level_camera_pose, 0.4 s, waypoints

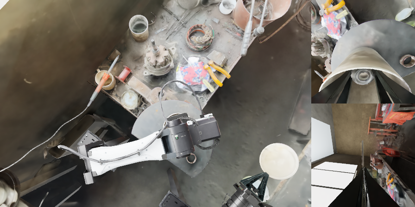R 337 667 -160, 69 -8 72, 12 99 0, 3. L 89 724 -7, 14 98 14, 30 9 -95, 49. Camera 982, 0 99 10, 100 0 0
R584667210569492572512599500003 L522681248514598514530509405049

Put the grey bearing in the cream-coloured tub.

R584667210568492572512599500000 L522681248513598514530509405062
